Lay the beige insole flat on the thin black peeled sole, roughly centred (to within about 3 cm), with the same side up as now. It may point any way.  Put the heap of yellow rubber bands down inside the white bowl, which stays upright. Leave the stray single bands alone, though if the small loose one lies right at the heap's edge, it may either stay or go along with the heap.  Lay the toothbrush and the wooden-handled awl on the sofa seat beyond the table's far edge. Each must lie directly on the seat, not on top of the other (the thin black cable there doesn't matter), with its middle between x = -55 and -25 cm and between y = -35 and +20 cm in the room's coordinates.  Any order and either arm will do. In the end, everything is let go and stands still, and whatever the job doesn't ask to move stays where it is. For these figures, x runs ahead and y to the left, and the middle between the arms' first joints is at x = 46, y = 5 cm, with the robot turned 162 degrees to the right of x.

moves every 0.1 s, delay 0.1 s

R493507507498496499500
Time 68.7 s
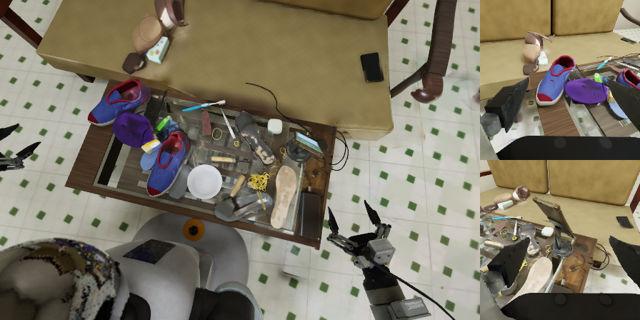C576 R570645262483527595598499518093e532664127 L353649313555529578582496443093e331662172

R487514513496492498500
R474527524493485497489e529464502
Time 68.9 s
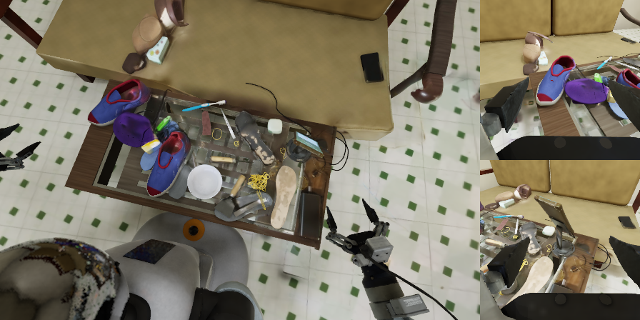C576 R568646264480528594598499521093e534663127 L353649313555529578582496443092e331662172

R466535530490481495489e541455509
R459540532488479494485
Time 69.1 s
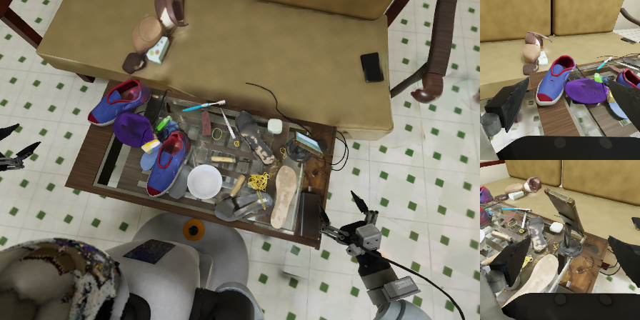C576 R562651269471533590595497532088e541656129 L353649313555529578582496443092e331662172

R458536530489479493491
R456533528489480491489
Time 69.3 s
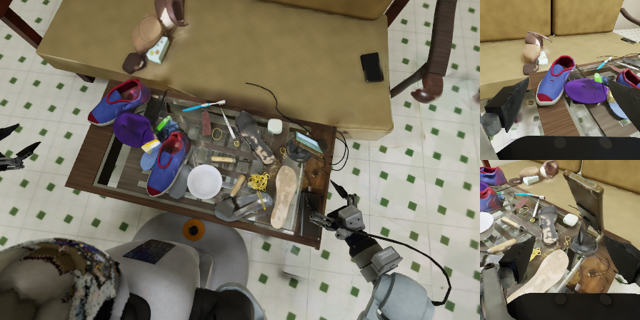C576 R554659275460542581589495546079e550649133 L353649313555529578582496443092e331662172

R454531527489480490492e547469541
R451529525490480489489e545470547
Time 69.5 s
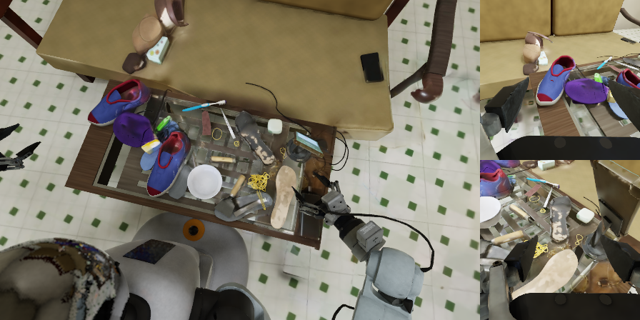C576 R546665281453551572581493558074e560644141 L353649313555529578582496443092e331662172

R450529524490480488493
R448527522491480488491
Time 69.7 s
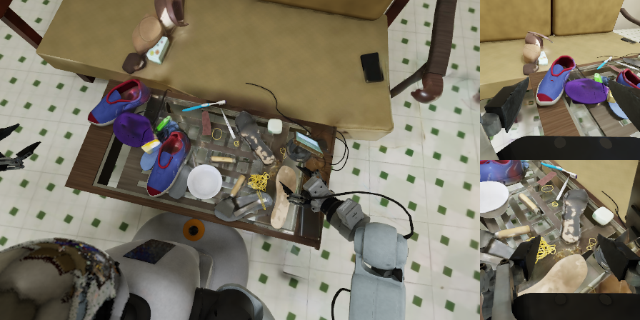C576 R536671286448560561572492569068e569638151 L353649313555529578582496443092e331662172

R448525522492480487494
R447524521493481486491
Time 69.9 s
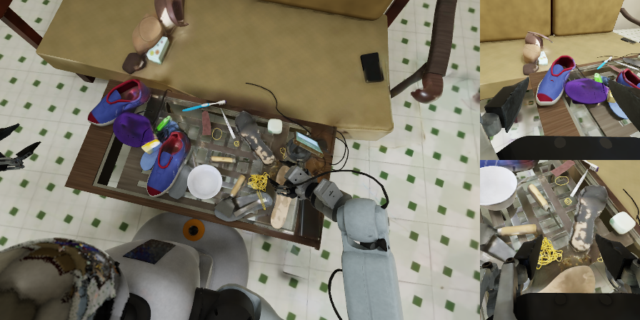C576 R526677291446568550560490579063e576635164 L353649313555529578582496443092e331662172

R447523521493481486494
R446522519494481485491
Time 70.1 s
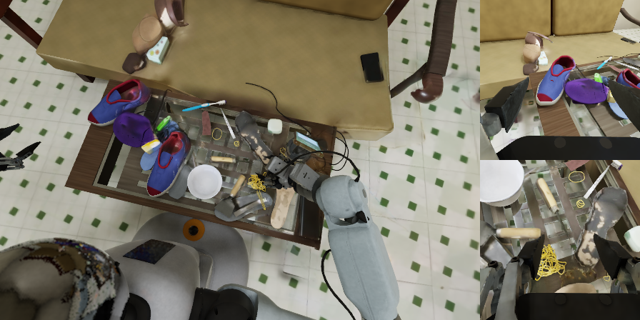C576 R516682295448576539548489587059e581632180 L353649313555529578582496443092e331662172

R447522520494481485494
R455519516496484487493
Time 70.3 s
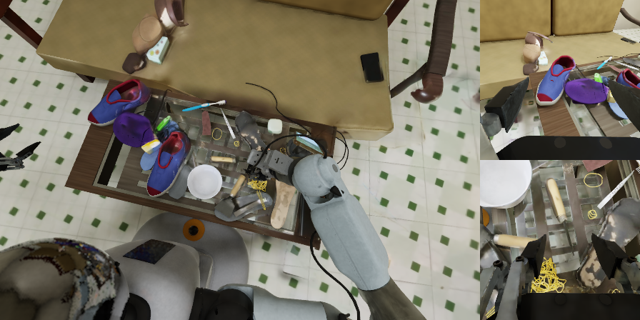C576 R505686299452583529535488593054e584629198 L353649313555529578582496443092e331662172

R464515514497488489500
R477510509498492493500
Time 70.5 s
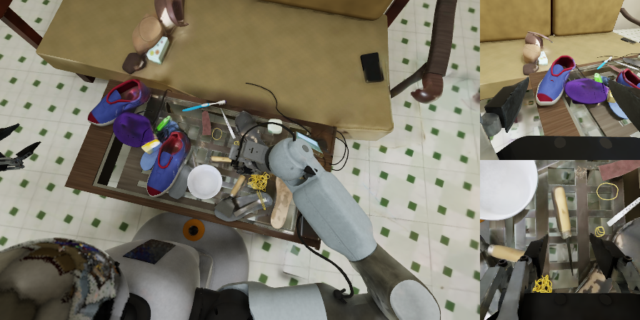C576 R497689301456587523526488596051e583627211 L353649313555529578582496443092e331662172

R486506507499495495500
R496503505e496489511
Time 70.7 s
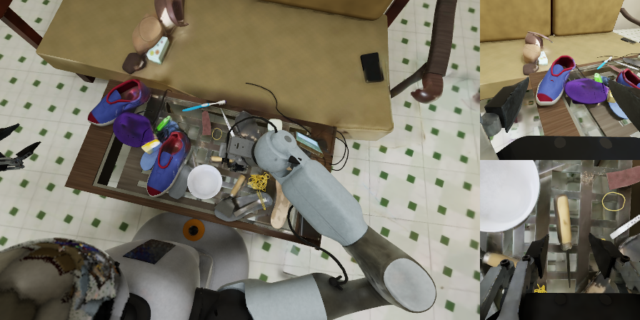C576 R491691303460590519518488598049e581623221 L353649313555529578582496443092e331662172

R499501502
hold
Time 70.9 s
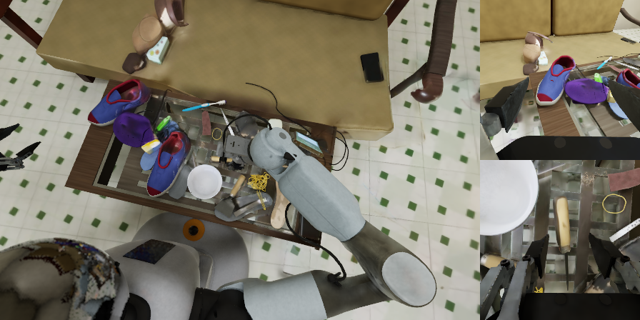C576 R490692304461590518517488598049e580621223 L353649313555529578582496443092e331662172

hold
hold
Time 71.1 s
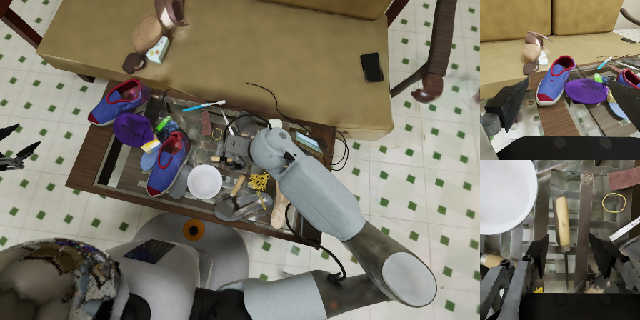C576 R491692304461590518517488598049e580621223 L353649313555529578582496443092e331662172

hold
R498506501500499500500
R496511502
R494526502500498499500
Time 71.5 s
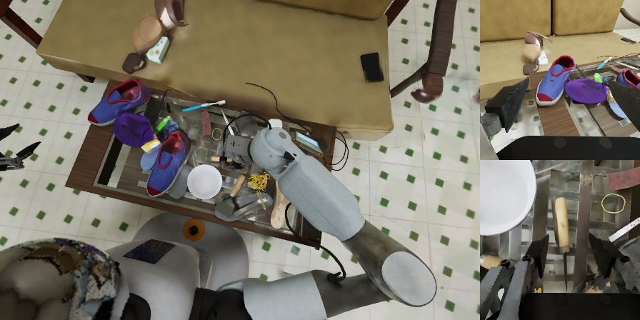C576 R490692304461590518517487598049e580621224 L353649313555529578582496443092e331662172

R493537502500497498500e495498516
R494532499e495493513
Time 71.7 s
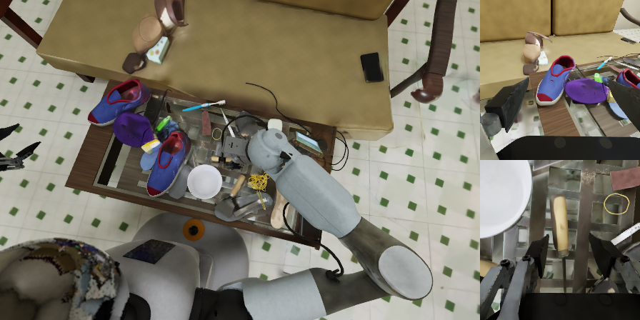C576 R489698306461590518515487598049e580622226 L353649313555529578582496443092e331662172

R498520498
R500509501
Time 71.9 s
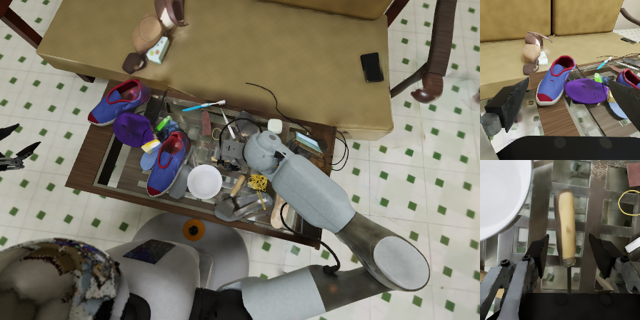C576 R488704305462591517514487598049e579621228 L353649313555529578582496443092e331662172

R500507500
R500504500499500500460e498493503
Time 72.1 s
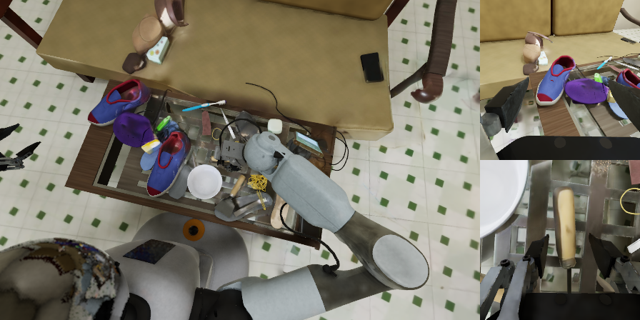C576 R488706305462591517514487598049e579621229 L353649313555529578582496443092e331662172

R500502500499500500460e498492502
R501500501500500499460
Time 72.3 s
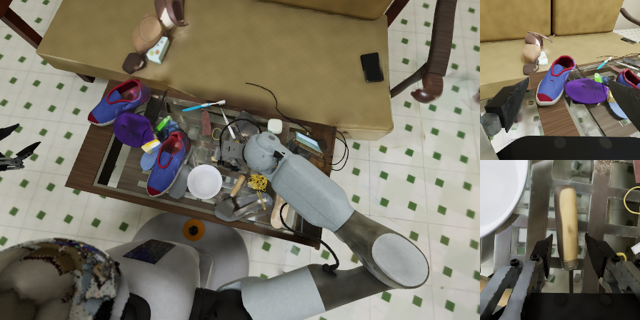C576 R488707305462591516514488598033e578620229 L353649313555529578582496443092e331662172

R500500500500500500475
R499500500500500500475
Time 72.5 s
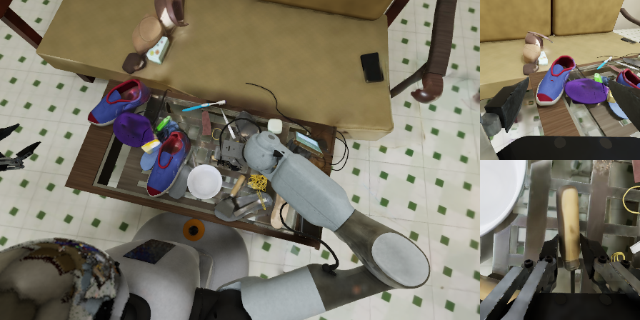C576 R488707305462591516514488598026e578619229 L353649313555529578582496443092e331662172

R500500500500500500475
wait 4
R501488499
R501477499
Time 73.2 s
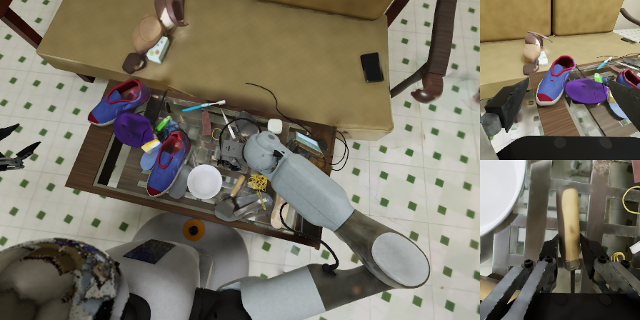C576 R488706305462591516514488598026e578619229 L353649313555529578582496443092e331662172

R506466518500505499490
R510463533500510497490e488470513
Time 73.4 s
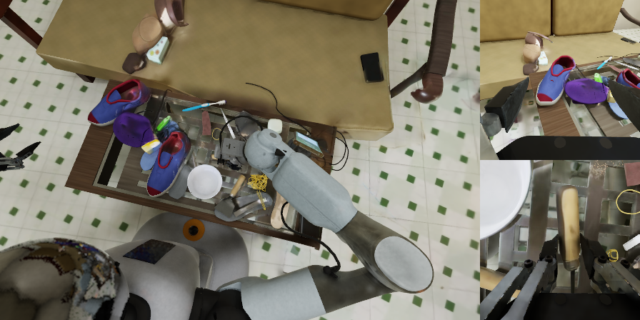C576 R489701306462591516515489598026e578616229 L353649313555529578582496443092e331662172

R514477553500516495490e476453527
R517495562499518494490
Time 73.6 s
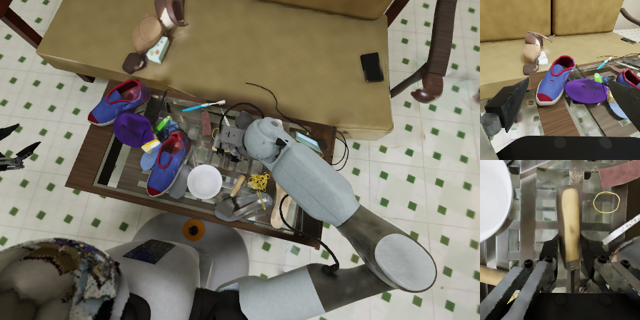C576 R489695310464592517520490597026e576613231 L353649313555529578582496443092e331662172

R522507564497519493490
R522506565498520494490e453459542
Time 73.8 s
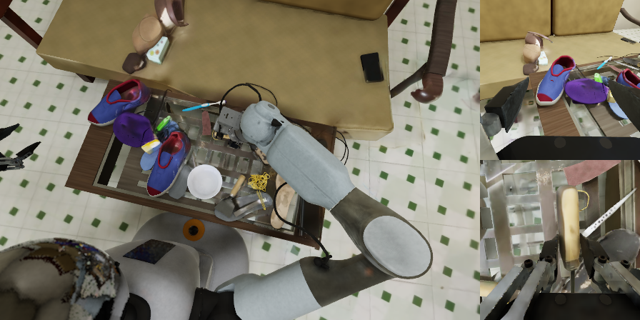C576 R492694325471593521535490593026e568601240 L353649313555529578582496443092e331662172

R523504566499521495490
R525505566499521496490
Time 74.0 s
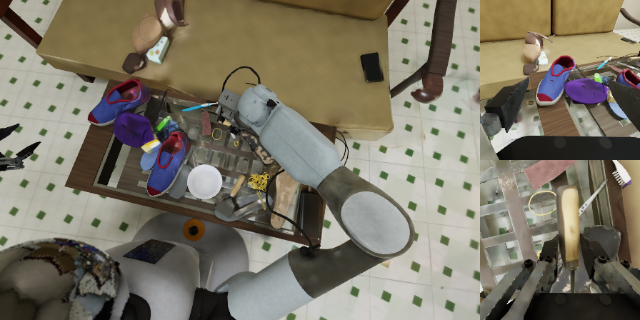C576 R495695337477595523547491588026e559594249 L353649313555529578582496443092e331662172

R526506565500522498490e454489537
R526507565501522498490e453494536
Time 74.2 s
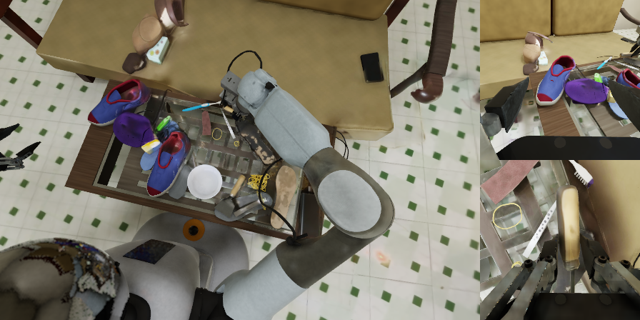C576 R498696347480595524557491582026e552591254 L353649313555529578582496443092e331662172

R530507564503523499490
R530507563504524501490
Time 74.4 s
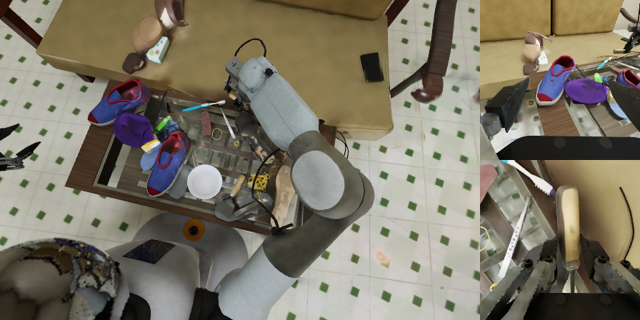C576 R502698359484595527569491572026e542590261 L353649313555529578582496443092e331662172

R531515559505523502490e472521528
R530519558507522501490
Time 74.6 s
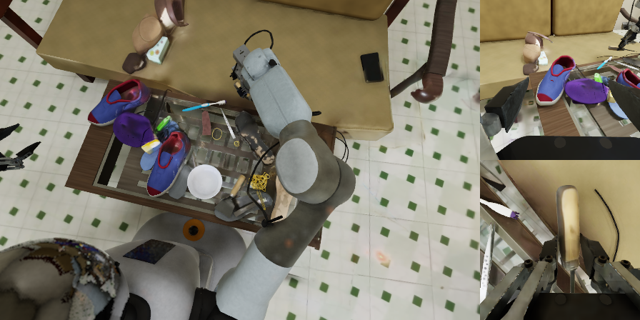C576 R508700375489594533583491556026e535594269 L353649313555529578582496443092e331662172

R525535546506518500490
R518548536504514500490e484546525
